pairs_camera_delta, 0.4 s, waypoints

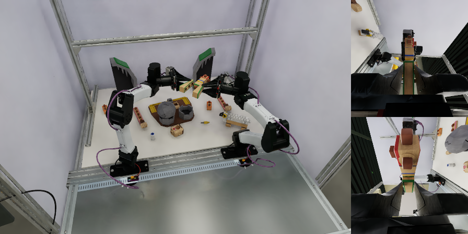R 144 -150 1120, -95 -23 21, -4 75 66, 31. L 68 -183 1158, 98 -12 16, 1 -77 -63, 31. Camera 999, 0 -73 -69

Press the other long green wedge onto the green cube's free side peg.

R: position x=+0 y=+0 z=+0 rotation rx=+0.1 ry=+0.0 rz=-0.1 grip=-31 | L: position x=+4 y=+1 z=-2 rotation rx=+0.8 ry=-0.2 rz=+0.3 grip=-31
